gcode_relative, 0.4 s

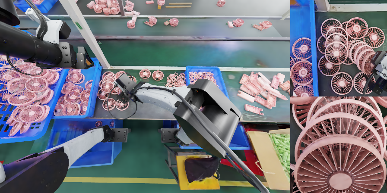R 270 128 40, 33 45 -83, 80 -60 -1, 98. L 277 257 305, 48 0 -88, 0 -100 0, 98. Camera 50 -5 554, 35 0 -94, 1 -100 0

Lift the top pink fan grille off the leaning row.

T1 G91 G1 X0.9 Y0.0 Z-0.1 A-0.1 B-0.1 C-0.1 S58.3
